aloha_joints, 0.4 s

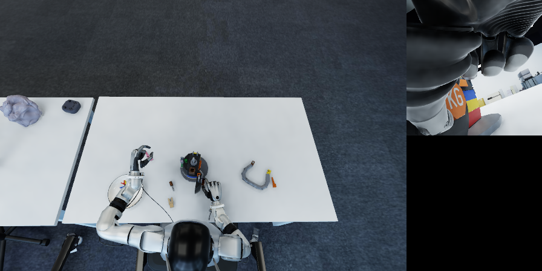R joints 5 -24 46 3 -46 12 -43, 287 -28 55, 43 84 -34, 69 -6 72, 35, tips -39 70 131, -38 118 130, -32 75 77, -47 78 73, -57 81 60. L joints -11 80 -33 -7 -39 -19 36, 352 222 278, 59 -81 2, 68 51 53, 18, tips 14 80 130, 12 112 129, 14 81 76, 29 84 75, 42 84 66. Camera -6 -28 1121, 48 2 -88, 8 -100 2
[-0.186, 1.391, -0.584, -0.119, -0.678, -0.327, 0.636, 0.21, 0.014, 0.080, 0.130, 0.012, 0.112, 0.129, 0.014, 0.081, 0.076, 0.029, 0.084, 0.075, 0.042, 0.084, 0.066, 0.091, -0.418, 0.801, 0.054, -0.804, 0.210, -0.752, 0.42, -0.039, 0.070, 0.131, -0.038, 0.118, 0.130, -0.032, 0.075, 0.077, -0.047, 0.078, 0.073, -0.057, 0.081, 0.060]

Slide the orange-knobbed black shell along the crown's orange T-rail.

[-0.186, 1.391, -0.584, -0.119, -0.678, -0.327, 0.636, 0.26, 0.014, 0.081, 0.130, 0.012, 0.111, 0.129, 0.014, 0.081, 0.076, 0.029, 0.084, 0.075, 0.042, 0.084, 0.066, 0.067, -0.414, 0.793, 0.083, -0.788, 0.194, -0.746, 0.00, -0.039, 0.070, 0.131, -0.038, 0.118, 0.130, -0.032, 0.075, 0.077, -0.047, 0.078, 0.073, -0.057, 0.081, 0.060]
